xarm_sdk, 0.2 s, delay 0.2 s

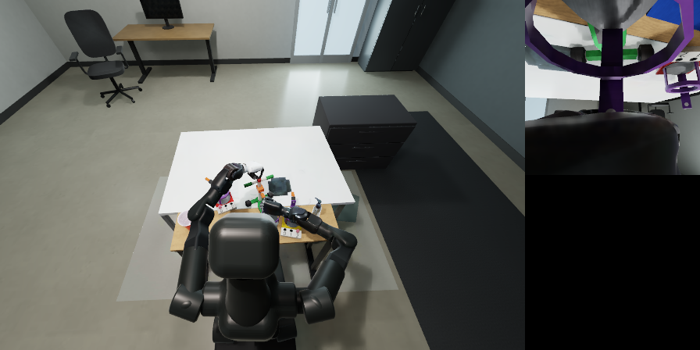R 515 -36 160, 76 30 -58, -37 93 1, 20, tips -54 94 165, -58 134 178, -50 91 113, -69 94 108, -86 95 101. L 606 -7 245, -7 -16 -99, 70 -71 6, 0, tips -4 125 148, -3 152 157, 16 107 102, 27 112 103, 43 113 105. Camera -95 -35 1141, 63 1 -78, 2 -100 0
right.set_servo_cartesian([515.0, -36.4, 160.5, 179.4, 54.6, -158.7])
right.set_gripper_position(207)
right.move_thumb(-53.7, 93.9, 164.6)
right.move_index(-57.9, 133.7, 177.7)
right.move_middle(-50.4, 91.4, 112.9)
right.move_ring(-69.3, 93.9, 108.5)
right.move_little(-86.4, 95.4, 101.3)
left.set_servo_cartesian([606.2, -7.4, 244.9, 176.3, 9.1, 43.8])
left.set_gripper_position(0)
left.move_thumb(-4.2, 125.4, 148.4)
left.move_index(-3.4, 152.1, 156.9)
left.move_middle(16.1, 107.2, 101.6)
left.move_ring(26.6, 112.0, 103.3)
left.move_little(42.7, 113.3, 105.2)

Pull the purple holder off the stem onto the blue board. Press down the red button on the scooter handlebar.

right.set_servo_cartesian([502.8, 29.6, 159.9, 180.0, 54.4, -157.5])
right.set_gripper_position(0)
right.move_thumb(-53.8, 93.6, 164.7)
right.move_index(-58.0, 134.2, 177.9)
left.set_servo_cartesian([601.1, 13.3, 273.1, 171.7, 11.5, 45.6])
left.set_gripper_position(484)
left.move_thumb(-4.6, 113.8, 151.9)
left.move_index(-3.7, 177.9, 159.7)
